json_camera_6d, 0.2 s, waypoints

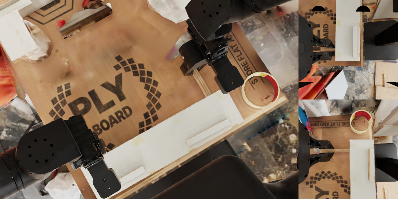R 120 -85 1012, 2 18 98, -87 48 -7, 15. L -146 130 967, -3 12 99, -87 48 -8, 15. Camera 1006, 0 -17 -99
{"right": {"position": [0.120, -0.085, 1.012], "rotation": [0.487, 0.857, -0.169, -0.873, 0.482, -0.073], "gripper": 0.015}, "left": {"position": [-0.146, 0.130, 0.967], "rotation": [0.488, 0.868, -0.094, -0.872, 0.482, -0.084], "gripper": 0.015}}

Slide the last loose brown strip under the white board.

{"right": {"position": [0.118, -0.081, 1.013], "rotation": [0.485, 0.857, -0.175, -0.874, 0.480, -0.077], "gripper": 0.000}, "left": {"position": [-0.146, 0.130, 0.967], "rotation": [0.489, 0.867, -0.095, -0.872, 0.482, -0.083], "gripper": 0.000}}
